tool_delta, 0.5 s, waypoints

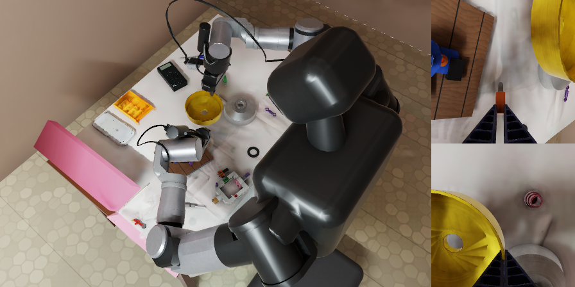R -21 1042 827, -18 98 3, 43 6 90, 3. L -42 1071 629, 21 79 58, 48 -60 64, 10. Camera 1153, -1 86 50, 100 1 0

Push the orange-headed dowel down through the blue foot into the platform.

R500500500500500500497 L549490482505491435490
